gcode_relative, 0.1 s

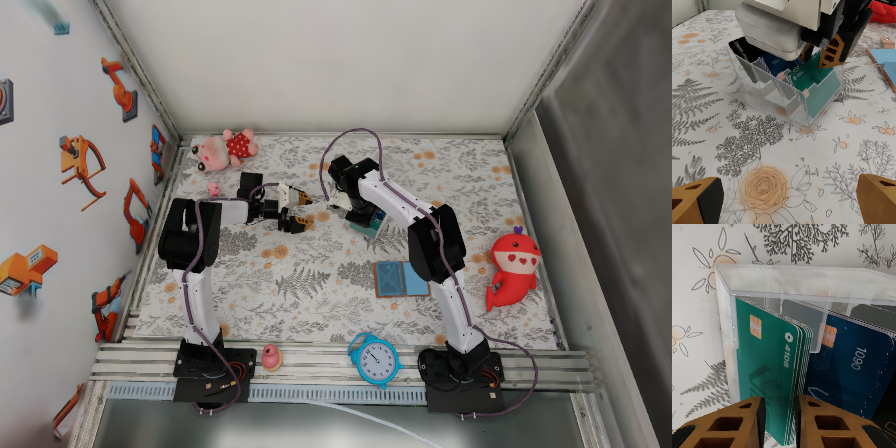R 393 -82 61, 13 -18 -97, 89 -40 20, 15. L 411 88 64, 9 -96 -27, -100 -10 2, 66. Camera -118 -12 946, 48 2 -87, 2 -100 -1

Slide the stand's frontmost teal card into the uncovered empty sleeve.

T1 G91 G1 X1.3 Y-1.2 Z-0.4 A0.4 B-0.2 C-1.0 S21.6
T2 G91 G1 X0.0 Y0.0 Z0.0 A0.0 B0.0 C0.0 S66.2
